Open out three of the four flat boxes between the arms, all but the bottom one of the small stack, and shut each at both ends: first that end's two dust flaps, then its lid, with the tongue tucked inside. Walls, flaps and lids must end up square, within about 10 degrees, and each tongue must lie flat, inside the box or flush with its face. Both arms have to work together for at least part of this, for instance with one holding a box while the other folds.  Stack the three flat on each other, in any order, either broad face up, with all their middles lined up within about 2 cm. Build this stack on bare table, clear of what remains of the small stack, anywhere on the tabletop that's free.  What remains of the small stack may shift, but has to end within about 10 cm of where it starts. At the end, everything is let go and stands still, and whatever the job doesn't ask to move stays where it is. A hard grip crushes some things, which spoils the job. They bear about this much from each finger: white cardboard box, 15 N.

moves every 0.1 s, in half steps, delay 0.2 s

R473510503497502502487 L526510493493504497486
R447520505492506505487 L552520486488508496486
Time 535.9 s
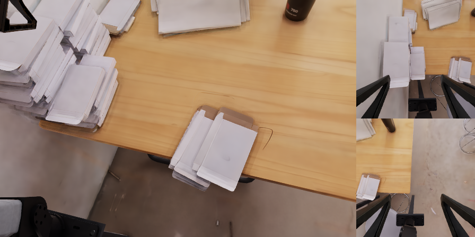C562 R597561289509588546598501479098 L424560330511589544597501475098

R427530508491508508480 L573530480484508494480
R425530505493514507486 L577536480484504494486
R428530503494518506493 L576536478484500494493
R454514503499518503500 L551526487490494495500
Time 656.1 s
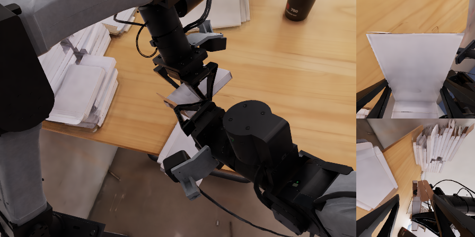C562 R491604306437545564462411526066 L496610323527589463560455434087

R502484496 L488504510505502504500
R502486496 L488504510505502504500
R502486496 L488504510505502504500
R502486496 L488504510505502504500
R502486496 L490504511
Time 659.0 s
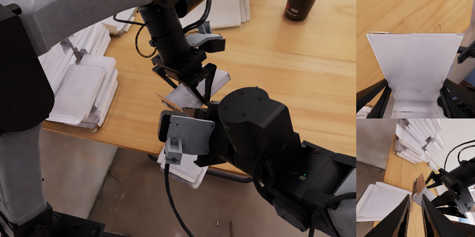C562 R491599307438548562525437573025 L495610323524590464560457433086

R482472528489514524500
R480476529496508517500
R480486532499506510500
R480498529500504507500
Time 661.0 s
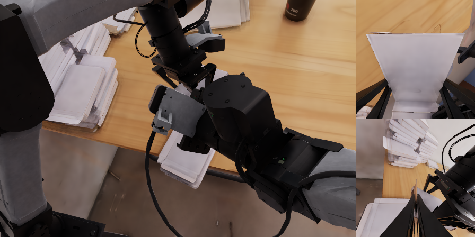C562 R486597312437544564542451576006 L495610324524590464560457433086

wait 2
R500502500510494489500
R499502498519486478500
R499502498529480467500
R498504497535476461500
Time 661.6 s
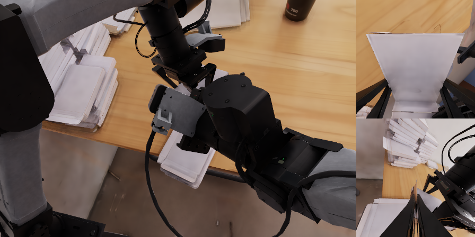C562 R486597312437544564540448576006 L495610324524590464560457433086

R497504495538474459500
R498506494540474458500
R498508494540474458500
R500510493539474457500
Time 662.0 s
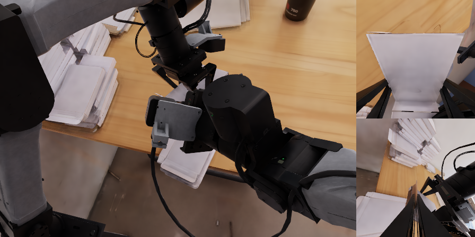C562 R486597312437544564524433570006 L495610324525590464560457433086

R502510492528480466500
R502510492518488477500
R503508493510492486500
R503508493506496491500
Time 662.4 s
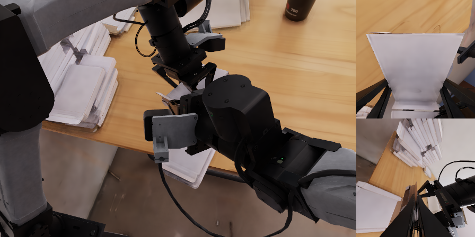C562 R486597312437544564506421561006 L495610324525590465560457433086

R502508492505496492500
R502508492503498493500
R503508493503498493500
R503508493
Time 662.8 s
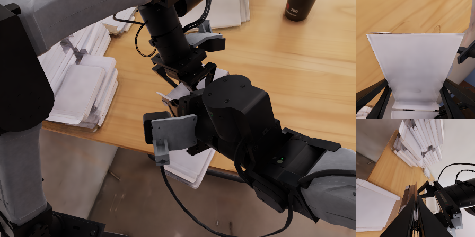C562 R486597312437544564502419558006 L495610324525590465560457433086

R503508493
R503508493
R504508495
R502506496
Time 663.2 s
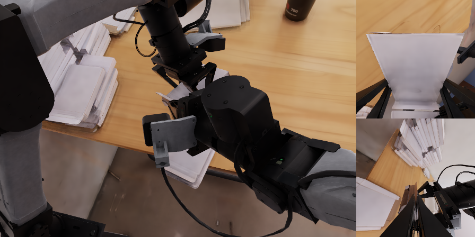C562 R486597312437545564500418557006 L495610324525590465560457433086

hold
hold
hold
hold
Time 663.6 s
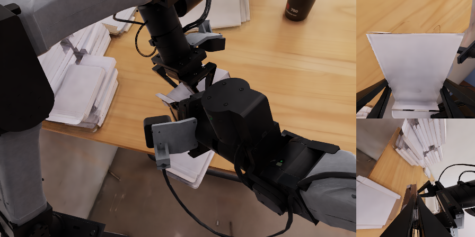C562 R486598312438545564499418557006 L495610324525590465560457433086

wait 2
R499498498500498500500
R501500497503498498500
R501500497506494494500
R501502497511492491500
R501502497513490487500
R501502497514490484500
R501502497514490484500
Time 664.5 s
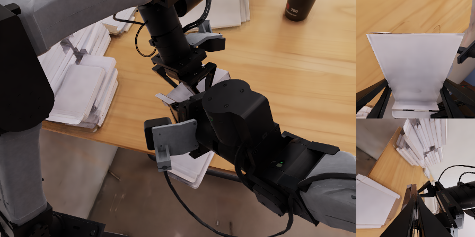C562 R486598312438545564496417555006 L495610324525590465560457433086

R502500499513492487500
R502500499508494490500
R502500499506496494500
hold
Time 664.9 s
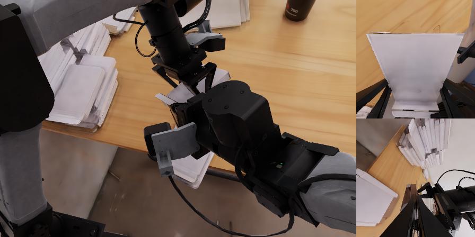C562 R486599311438545564489414550006 L495610324525590465560457433086

hold
hold
hold
R507494493498502504500
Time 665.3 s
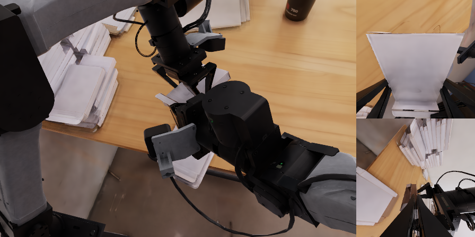C562 R486599311438545564486413548006 L495610324525590465560457433086

R513488487494502506500
R519484481487508513507
R520482480481512522507
R516486485472518530523
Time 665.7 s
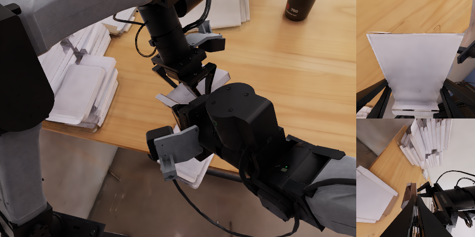C562 R488598309438545564487414549009 L495610324525590464560457433086

R514492491468520535520
R511498498464522537510
R509500499462524538500
R506496501461524539500
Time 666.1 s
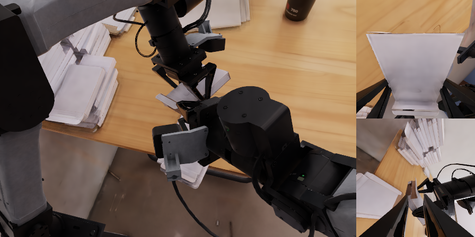C562 R490596307437545564501418558032 L495610324525590464560457433086

R505494504462524541500
R505496504462524541500
R506496506462524541500
R507496507462526541500
